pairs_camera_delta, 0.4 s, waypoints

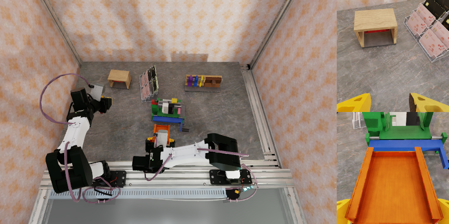R -37 138 888, 3 -45 89, 100 8 1, 80. L -322 -68 934, 22 -40 89, 97 23 -13, 37. Camera 953, 1 -49 -87

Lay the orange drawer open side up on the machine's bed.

R: position x=+17 y=-17 z=+18 rotation rx=+6.8 ry=+3.4 rz=+1.4 grip=-42 | L: grip=+1
